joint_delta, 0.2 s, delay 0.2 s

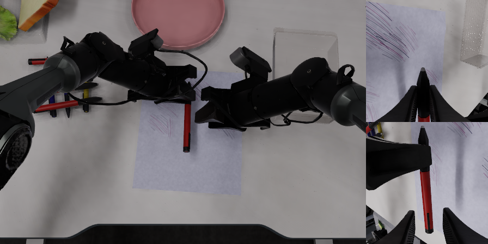R joints 20 108 -60 61 46 -22, 314 -51 99, 4 70 -72, -5 -72 -70, 29. L joints -22 126 -81 -61 46 20, 376 -12 67, 3 -69 -72, -3 -72 69, 12. Camera -2 -4 864, 37 0 -93, 1 -100 0

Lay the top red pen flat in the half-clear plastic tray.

R505510503512497491499 L497500503492493506488
